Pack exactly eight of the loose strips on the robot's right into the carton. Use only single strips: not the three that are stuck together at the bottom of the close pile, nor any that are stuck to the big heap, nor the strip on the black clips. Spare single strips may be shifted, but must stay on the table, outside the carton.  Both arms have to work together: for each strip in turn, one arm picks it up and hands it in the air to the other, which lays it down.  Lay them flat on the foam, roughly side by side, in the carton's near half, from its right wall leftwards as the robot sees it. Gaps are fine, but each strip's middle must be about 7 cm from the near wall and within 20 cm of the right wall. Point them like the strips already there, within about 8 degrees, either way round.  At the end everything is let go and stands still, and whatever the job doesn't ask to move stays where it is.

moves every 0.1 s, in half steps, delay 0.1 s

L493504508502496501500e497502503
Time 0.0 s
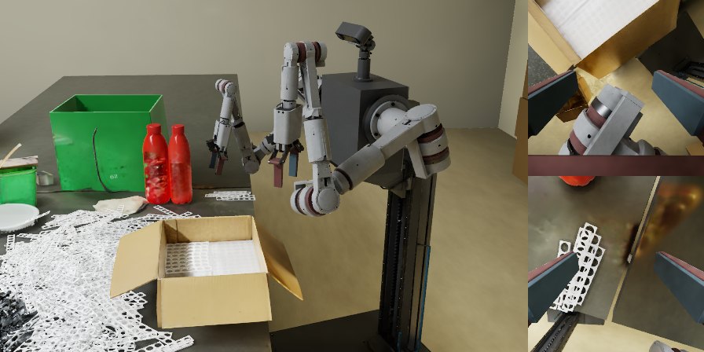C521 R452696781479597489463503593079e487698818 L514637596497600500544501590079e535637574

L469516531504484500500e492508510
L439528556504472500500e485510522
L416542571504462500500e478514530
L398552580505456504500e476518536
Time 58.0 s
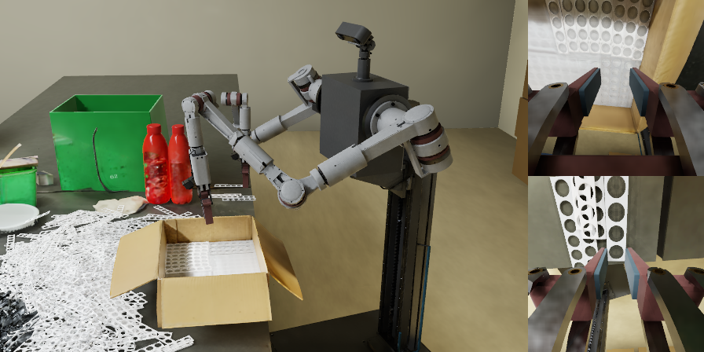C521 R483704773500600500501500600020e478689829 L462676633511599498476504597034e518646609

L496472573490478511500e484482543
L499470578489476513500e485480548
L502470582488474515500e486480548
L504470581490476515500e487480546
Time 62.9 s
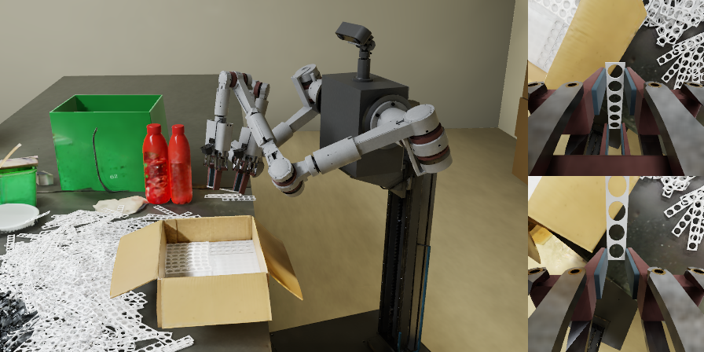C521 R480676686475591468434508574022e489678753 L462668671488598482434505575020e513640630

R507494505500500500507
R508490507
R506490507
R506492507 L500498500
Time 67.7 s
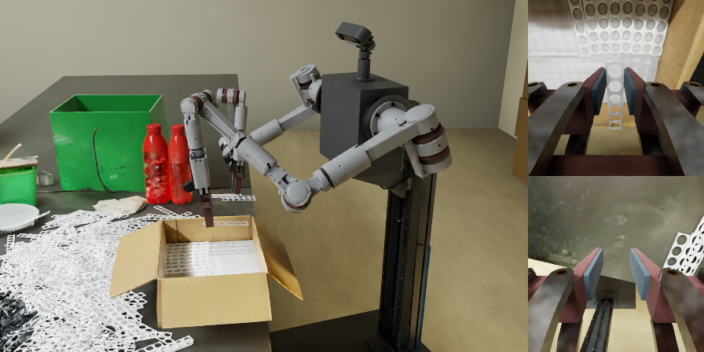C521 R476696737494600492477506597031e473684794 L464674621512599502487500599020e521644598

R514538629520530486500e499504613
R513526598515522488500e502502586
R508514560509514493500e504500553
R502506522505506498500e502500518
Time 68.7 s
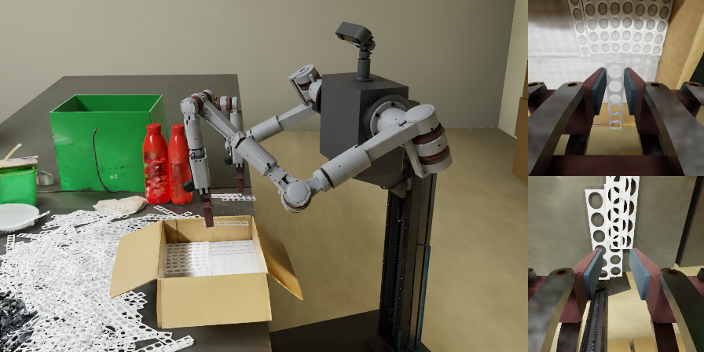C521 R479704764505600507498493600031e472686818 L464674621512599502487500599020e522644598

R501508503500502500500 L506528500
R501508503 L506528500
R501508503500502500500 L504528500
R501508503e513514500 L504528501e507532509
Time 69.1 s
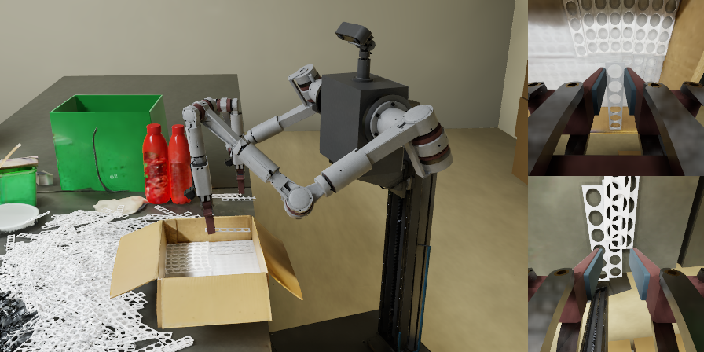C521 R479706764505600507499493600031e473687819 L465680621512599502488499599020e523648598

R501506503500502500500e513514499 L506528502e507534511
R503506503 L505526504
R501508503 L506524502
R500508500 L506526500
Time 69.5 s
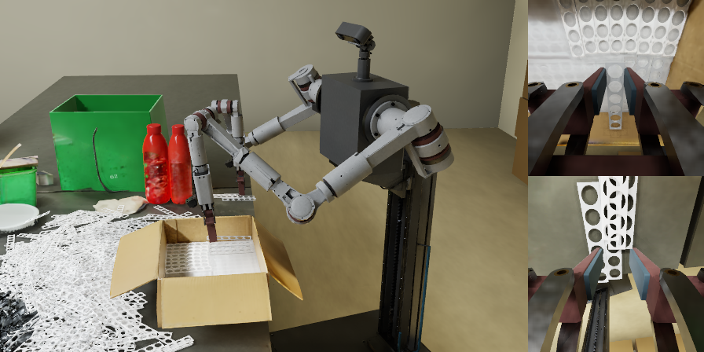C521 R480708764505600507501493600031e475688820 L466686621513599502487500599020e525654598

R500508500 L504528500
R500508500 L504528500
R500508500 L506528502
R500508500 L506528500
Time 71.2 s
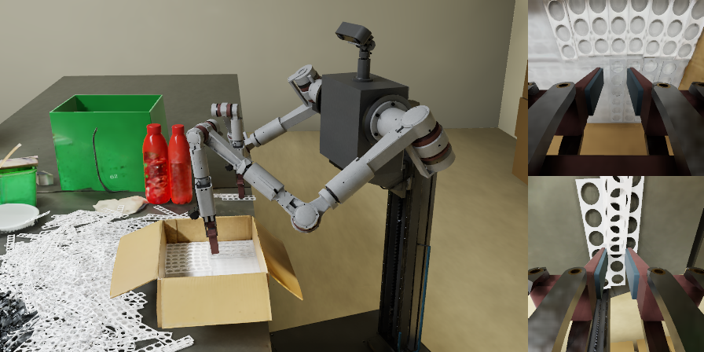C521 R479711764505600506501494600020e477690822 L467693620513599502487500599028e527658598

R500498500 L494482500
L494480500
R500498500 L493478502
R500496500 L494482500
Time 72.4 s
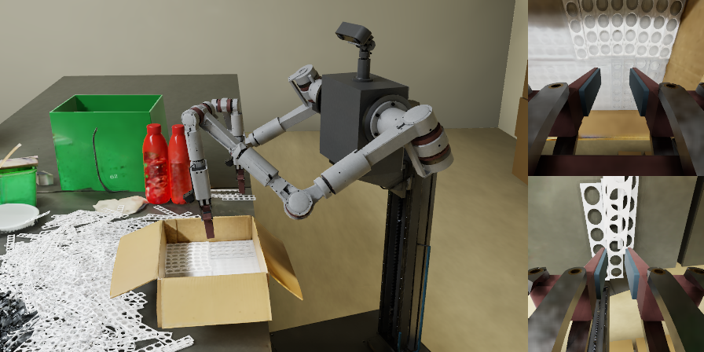C521 R480706765505600506501494600020e475689818 L464681620512599502487500599034e523651600

R499492497 L500490500
Le496502511
Le498504512
hold
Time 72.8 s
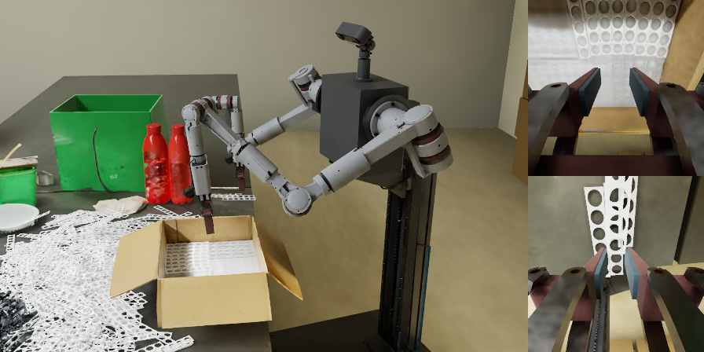C521 R479704764505600506500494600020e474688816 L464678620511599502487499599034e522649601

hold
hold
R500502489
R500502477
R502502473
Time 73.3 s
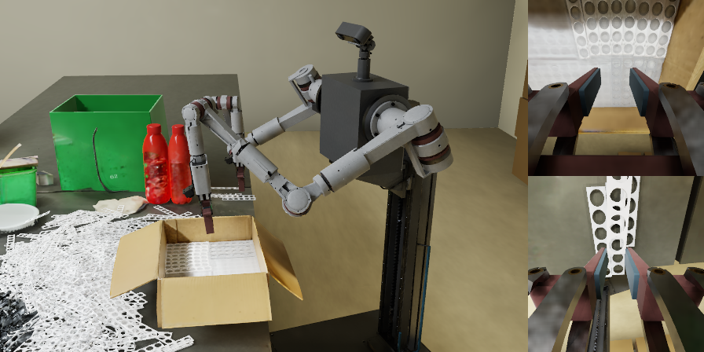C521 R479704763505600506500494600020e474688815 L464678620511599502487499599034e522649602

R502502473
R502502473
R502502473
R500500477
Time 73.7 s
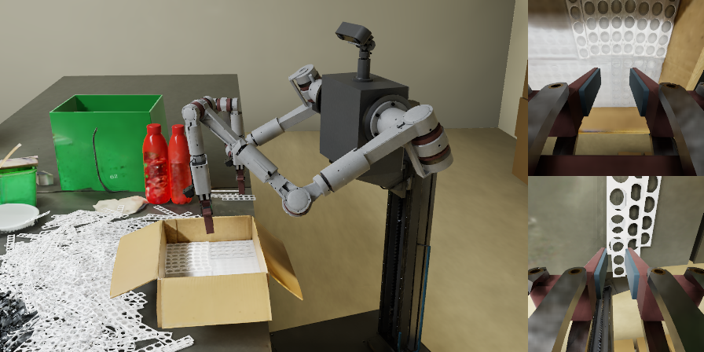C521 R480704757505600506500494600020e474688810 L464678620511599502487499599034e522649602

R500504477
R500508477
R501508479
R501508481
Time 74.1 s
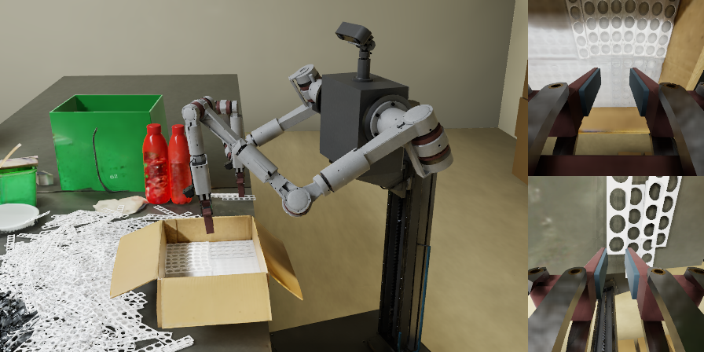C521 R480705752505600506501494600020e474687807 L464678620511599502487499599034e522649602

R500508483
R501506485e510508480
R501506485e511510481
R503506486
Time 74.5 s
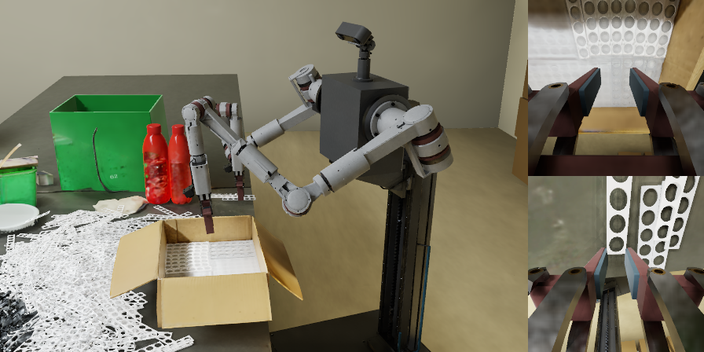C521 R479707748505600506501494600020e474688804 L464678620511599502487499599034e522649602

R500508494
R501510496
R501510498
R501508498
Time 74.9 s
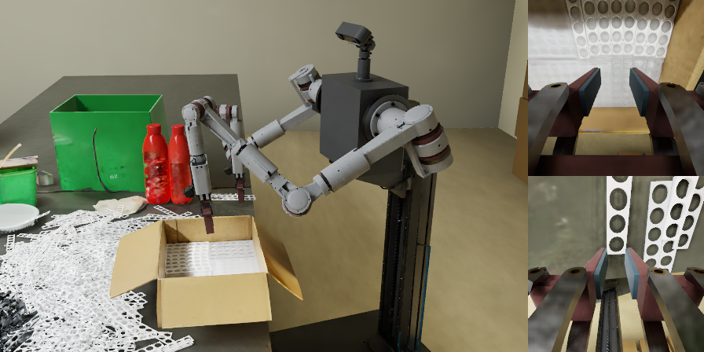C521 R480708747505600506501494600020e475689803 L464678620511599502487499599034e522649602

R500508500
R500508500
R500506500e511510493
R500504500500500500514e509508493
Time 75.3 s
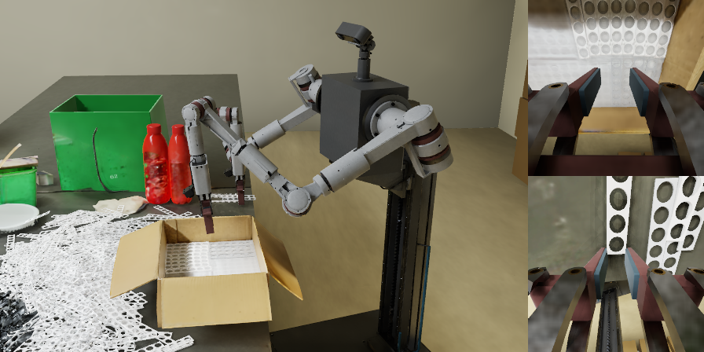C521 R479710747505600506501494600020e476690804 L464678620511599502487499599034e522649602

R503502499500500500511
R500500500500500500507
hold
hold
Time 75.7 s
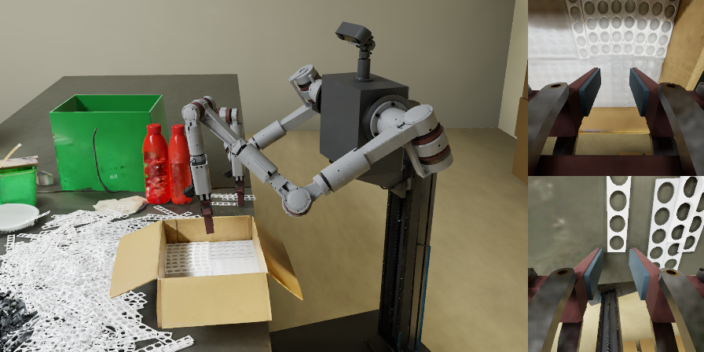C521 R479711747505600506501494600030e477691803 L464678620511599502487499599034e522649602

hold
R498500499
R496498500499502502500
R494498500497502503500
R494500500497502503500
R496500500
R496500500497502501500
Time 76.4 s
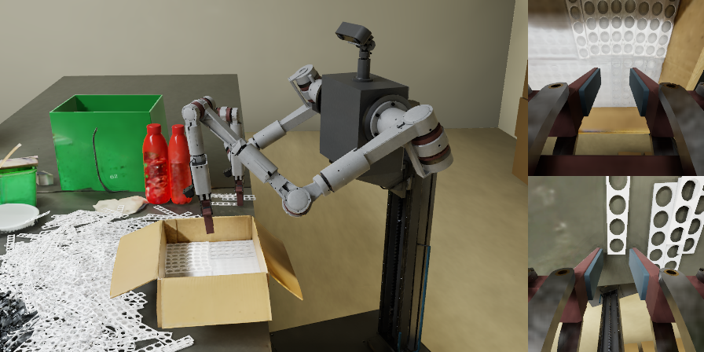C521 R479710747504600505502495600030e477691804 L464678620511599502487499599034e522649602

R494498500497502503500
R496498500497502503500
R496500500
R496500500497502503500
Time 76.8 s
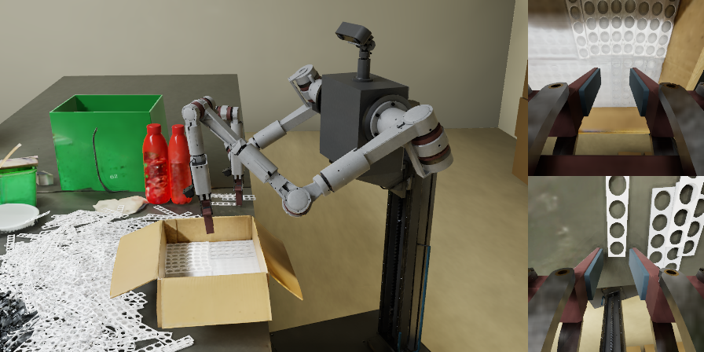C521 R478710747502600502503498600030e477691805 L464678620511599502487499599034e522650602

R494498500e508508501
R496500500e507506498
hold
hold
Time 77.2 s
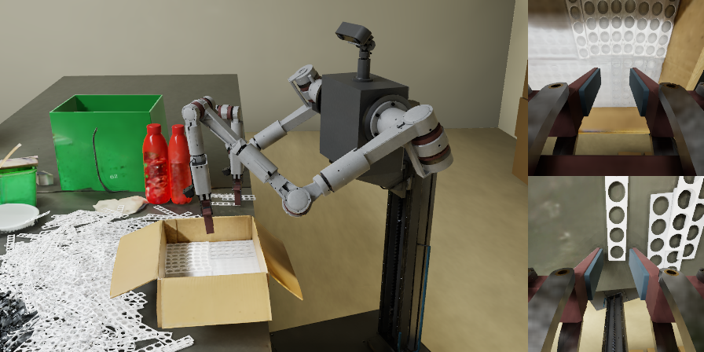C521 R477710747500600501504499600030e478692806 L464678620511599502487499599034e522650602

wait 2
R499508502
R499514502499498502500
R499512502
R499506502500500500485
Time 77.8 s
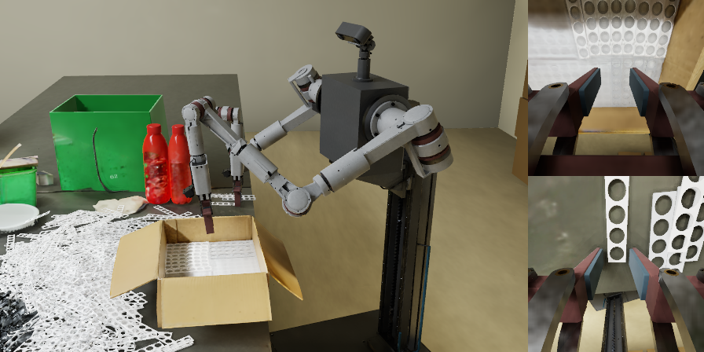C521 R477712747500600500504500600030e478692807 L464678620511599502487499599034e522650602

R500500500500500500485
R500500500500500500490
R501500498
hold
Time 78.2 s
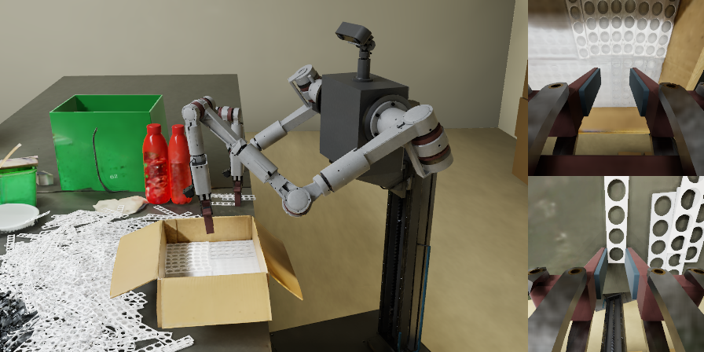C521 R476712747500600500503500600020e478692807 L464678620511599502487499599034e522650602

hold
R500488500500500500508
R500476500
R498472499
R499470497
R499472497
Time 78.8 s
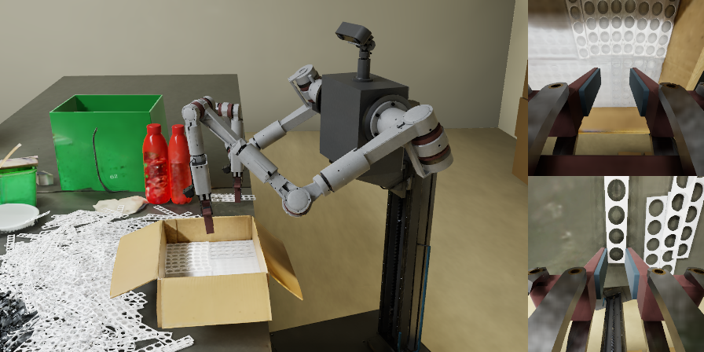C521 R476707747500600500504500600020e477691805 L464678620511599502487499599034e522650602

R501484498
R500496500
hold
hold
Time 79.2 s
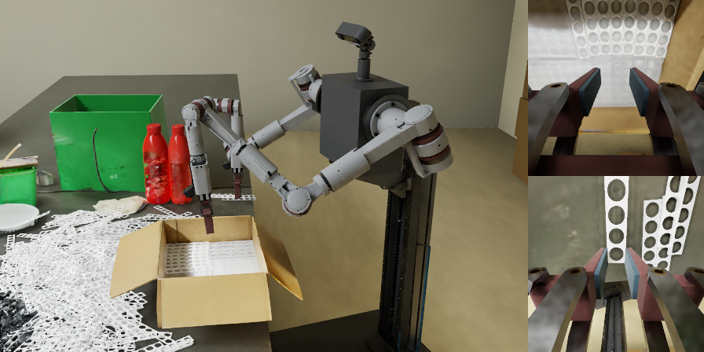C521 R476705747500600500504500600020e476689803 L464678620511599502487499599034e522649602

L499500504498498499500e499498504
L497494514496492500500e494494511
L495486526493486502500e491492518
L494482538488482504500e488490527
L493476548485478507500e485488535
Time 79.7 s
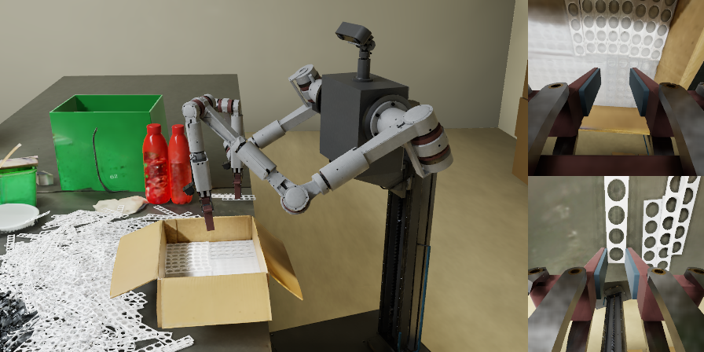C521 R476705747500600500504500600020e476689803 L463677624511599499479503598034e520648605

L492472557486476510500e483484541
L494466564484472513500e481482544
L495464566484470515500e483480547
L496462569486472516500e484478549
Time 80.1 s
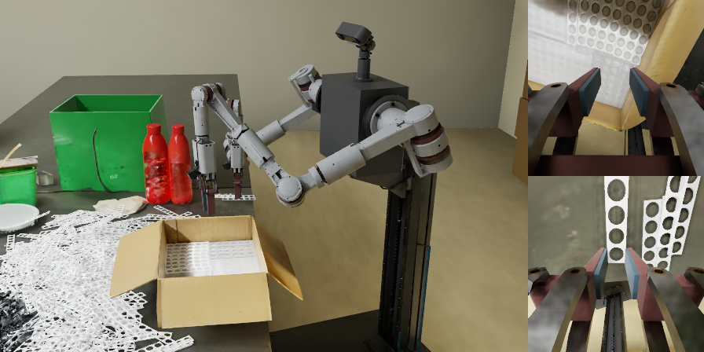C521 R476705747500600500504500600020e476689803 L462671636505599488457512589034e517645613

L498462568487470519500e486478550
L499462566489472519500e486478548
L501466560489476519500e490480545
L503468555491478518500e492482540
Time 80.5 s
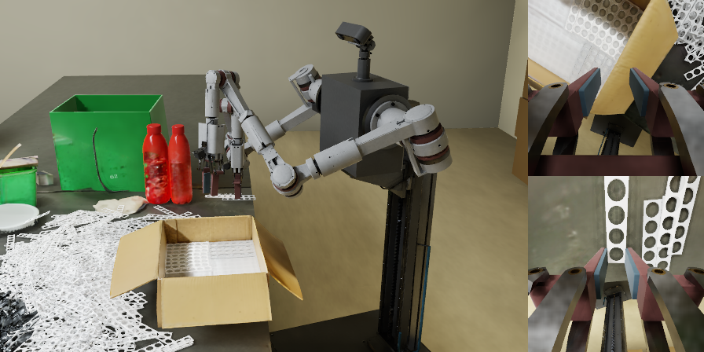C521 R476705747500600500504500600020e476689803 L462663650495597478436513575034e514641623

L504474546494482515500e495484532
L503480533498486512500e495490524
L502488518499492508500e497494514
L500496506e499498504
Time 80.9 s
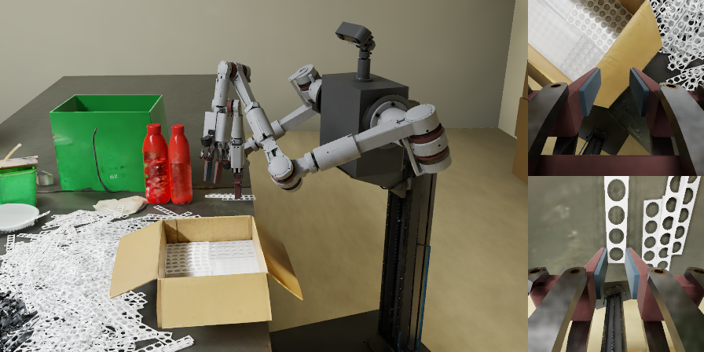C521 R477705747500600500504500600020e476689802 L462658659488596474425509566034e513638630

hold
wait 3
R499498491498498499500e500500494
R496494471495492502500e501498481
R492488446492484505500e503498463
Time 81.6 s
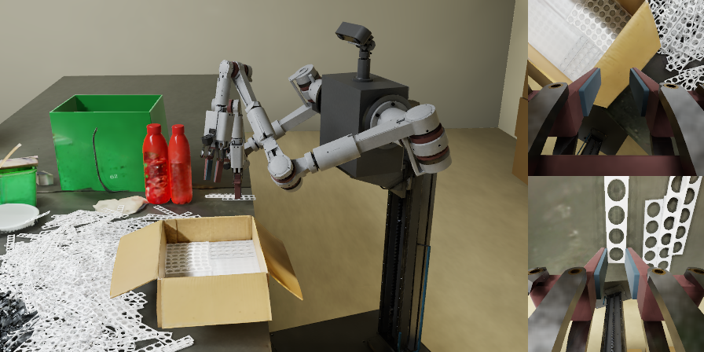C521 R476704745500600499502501600020e476689801 L462657659487595473425508565034e513638630

R491482420486476508500e506496444
R493474399483470511500e510494431
R493466387484466515500e513490419
R496458377483464517500e517486413
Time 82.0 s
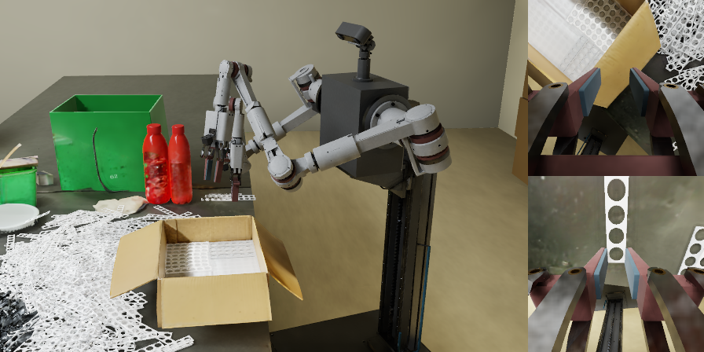C521 R474700727493599488481510598020e478688789 L462657659487595473425508565034e513638630

R500452374482462519500e523484410
R502448373483460522500e526480412
R506444379487460523500e530478413
R509442388489464524500e533476416
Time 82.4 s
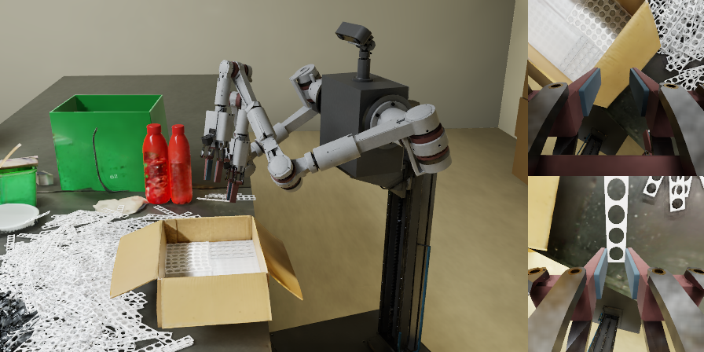C521 R473689700483595473451516586020e482685770 L462657659487595473425508565034e513638630

R514444399490468522500e533478427
R515448414492470521500e532480437
R514456433495476519500e529482449
R514468452495484513500e522486463
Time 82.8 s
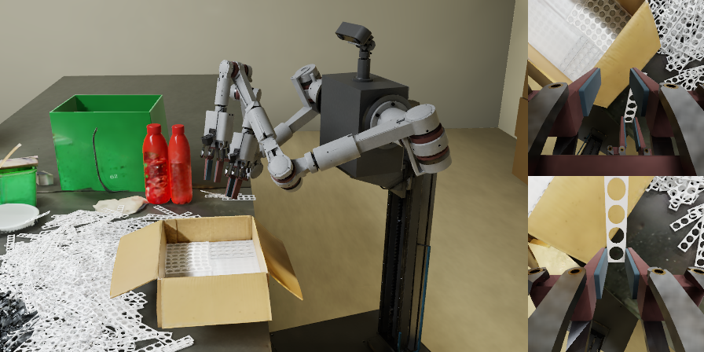C521 R475678679475589462430511570020e489680756 L462657659487595473425508565034e513638630

R509482471498490506500e512492479
R504494489e505496491
hold
hold
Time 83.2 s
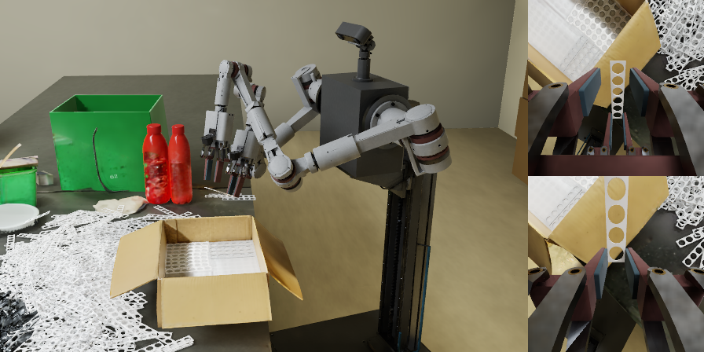C521 R476675674474587459425508565020e492678751 L462657659487595473425508565034e513638630

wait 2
L497510497
L494522493
L494524493
L496524494
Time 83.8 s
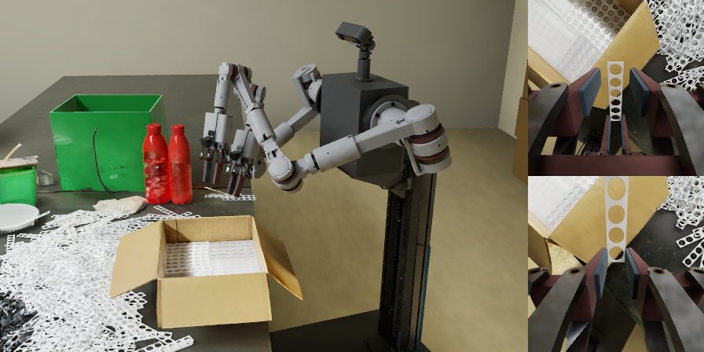C521 R476675674474587459425508565020e491678751 L461660659487595473425508565034e513639629

Re486496508 L496522494
Re484494509 L496518494e501502485
L499510497498500499484e500496487
L501502498498500499484
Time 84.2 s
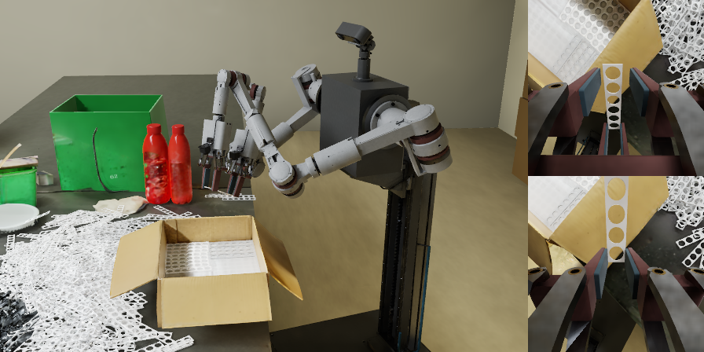C521 R476674674474587459425508565020e490678752 L460664658487595473425508565031e513641627

L500500500500500500490
hold
hold
hold
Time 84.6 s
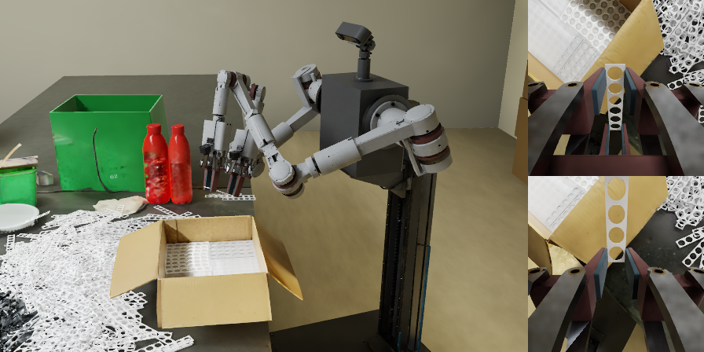C521 R476674674474587459425509566020e490678752 L461664658487595473425509566020e513641627

R501498503500500500514
R502496505500500500512
R506494507500500500507
R507492509 L500500500
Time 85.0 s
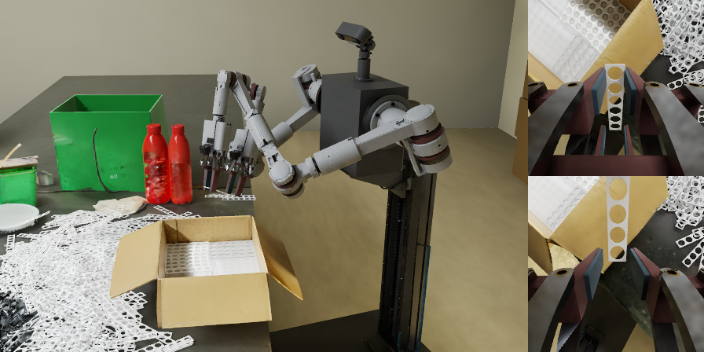C521 R476674674474587459425508565031e490677752 L461664658487595473425508565020e513641627

R505492508 L500498500
R506494507
R506494507
R506494507 L500498500
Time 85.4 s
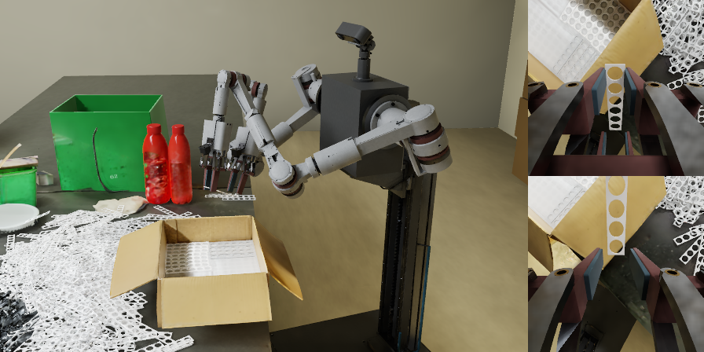C521 R478673676474587459425508565031e489677752 L460664658487595473425508565020e513641627

R504494506e490494505
R504494506e487494506
R502496505
R503496503
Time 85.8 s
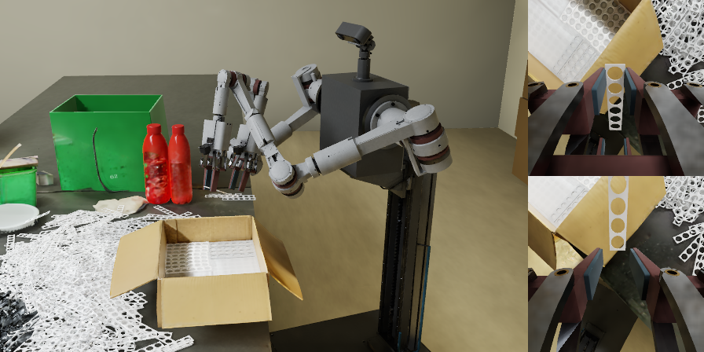C521 R479671677474587459425508565031e488676752 L460664658487595473425508565020e513641627

R502496505 L500500500
R501488503 L501490498
R500478500 L500482500
R500484500 L498488499
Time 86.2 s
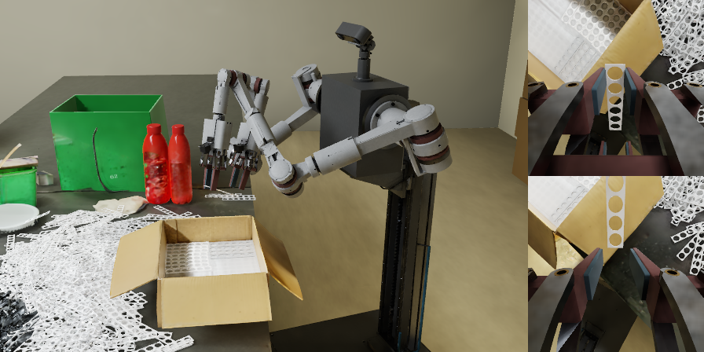C521 R479669678474587459425508565031e488675752 L461663657487595473425508565020e513640627

R500496500 L500496500
hold
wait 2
L500502496501502498500e501500498
L499506485500508494500e502500488
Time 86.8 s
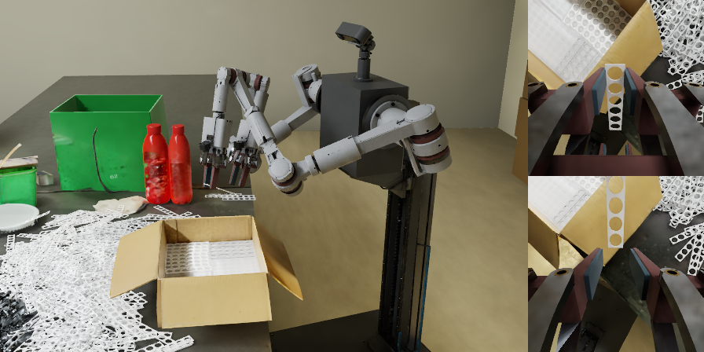C521 R479668678473587459425508565031e487673751 L460662657487595473425508566020e513639626

L498512470502512488500e502502477
L498518452504516484500e506506466
L498522442506522483500e507508458
L501524434510524480500e509510452
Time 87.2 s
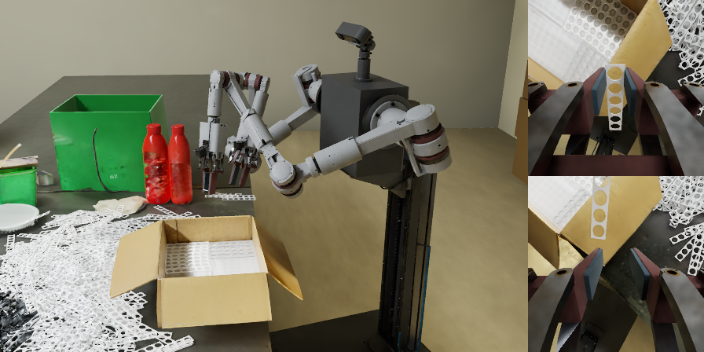C521 R479668678473587459425508565031e487673751 L460664650493597476435514575020e514640621

L503524429510526478500e513508447
L504524425513530481500e514508444
L507522424515530482500e517510442
L509522424516528485500e518508445
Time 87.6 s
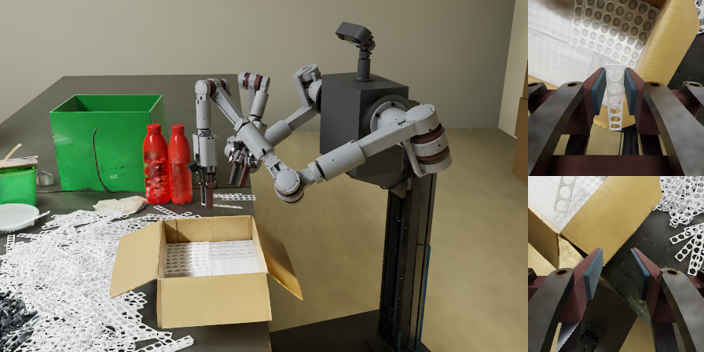C521 R479668678473587459425508565031e487673751 L461669635503599485457515589020e517641610

L509518429517528487500e519506447
L511516436517526489500e518504451
L510512444515522493500e518504458
L509508452512518496500e515504465
